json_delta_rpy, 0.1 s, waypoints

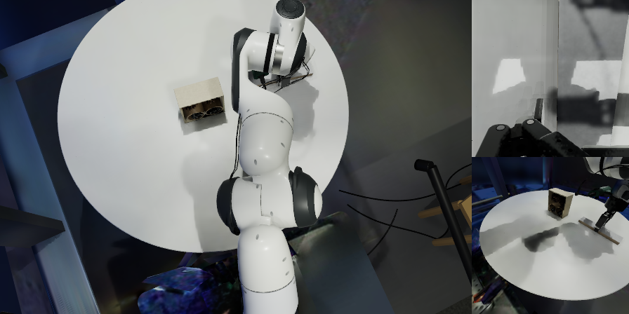R 699 -334 14, -1 -1 -100, 99 -16 -1, 82. Camera 203 19 1212, 23 -10 -97, -38 -92 0

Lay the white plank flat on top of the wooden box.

{"arm": {"position": {"x": -1.5, "y": 2.9, "z": 0.2}, "rotation": {"roll": 0.5, "pitch": -0.5, "yaw": 0.4}}}
